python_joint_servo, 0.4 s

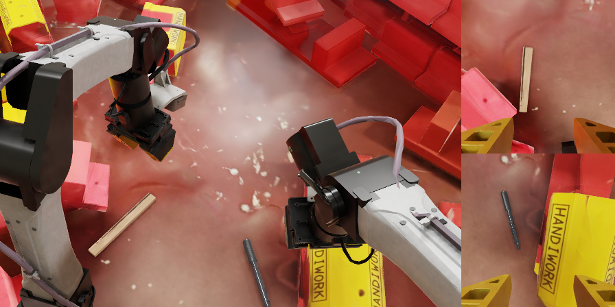R joints 45 90 68 -51 6 19, 249 -29 247, 27 14 -95, 44 -90 -1, 44. L joints 7 102 73 -63 2 16, 312 294 202, -2 -2 -100, -16 -99 3, 43. Camera -125 -50 945, 53 22 -82, 39 -92 0
right.servo_j([0.790, 1.572, 1.181, -0.887, 0.105, 0.330])
right.gripper.move(0.044)
left.servo_j([0.118, 1.789, 1.283, -1.093, 0.029, 0.283])
left.gripper.move(0.043)

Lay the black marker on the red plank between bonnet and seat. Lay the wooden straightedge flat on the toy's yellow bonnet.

right.servo_j([0.930, 1.954, 1.196, -0.586, 0.087, 0.304])
left.servo_j([0.070, 2.180, 1.367, -1.022, -0.080, 0.352])
left.gripper.move(0.042)
